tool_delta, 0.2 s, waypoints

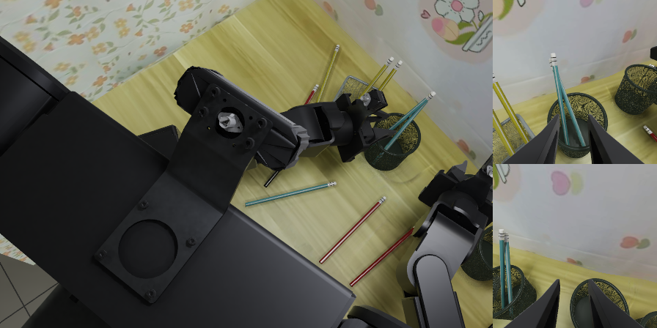R 364 738 257, 53 43 73, 81 0 -59, 29. L 244 771 356, 91 36 22, 24 0 -97, 29. Base. Camera 908, 0 94 35, 100 0 0

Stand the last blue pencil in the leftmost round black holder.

R499499501499499500501 L474520461499477500501
